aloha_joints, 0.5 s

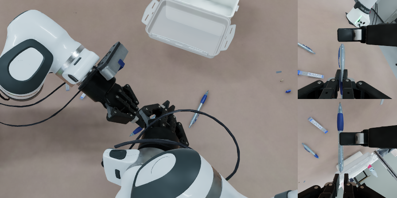R joints 49 19 36 -124 -73 103 -4, 274 -53 175, 84 -18 -51, 47 73 50, 13. L joints 28 70 -71 -135 11 162 51, 262 5 122, -46 -73 -50, -85 19 50, 8. Camera 0 -3 799, 43 -1 -90, 0 -100 1
[0.492, 1.220, -1.239, -2.349, 0.187, 2.830, 0.892, 0.09, 0.852, 0.332, 0.621, -2.173, -1.269, 1.803, -0.078, 0.14]

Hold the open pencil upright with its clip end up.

[0.492, 1.220, -1.239, -2.349, 0.187, 2.830, 0.892, 0.06, 0.849, 0.322, 0.620, -2.182, -1.269, 1.814, -0.082, 0.14]
